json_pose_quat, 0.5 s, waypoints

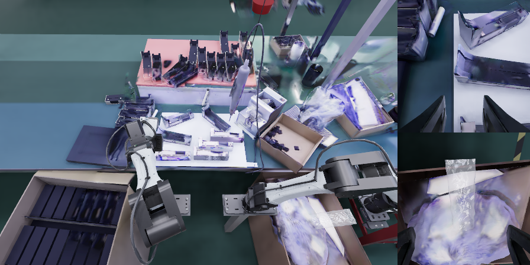R -24 -604 9, 1 -12 -99, -100 -8 0, 98. L 259 218 92, 69 -9 -72, -8 -100 4, 40. Camera -197 44 843, 54 -2 -84, -1 -100 1
{"right": {"position": [-0.024, -0.604, 0.009], "rotation": [0.042, 0.733, -0.677, 0.045], "gripper": 0.098}, "left": {"position": [0.259, 0.218, 0.092], "rotation": [0.034, 0.927, -0.032, 0.373], "gripper": 0.040}}

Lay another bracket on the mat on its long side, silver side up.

{"right": {"position": [-0.024, -0.603, 0.010], "rotation": [0.042, 0.734, -0.676, 0.046]}, "left": {"position": [0.273, 0.215, 0.111], "rotation": [0.036, 0.906, -0.074, 0.414]}}
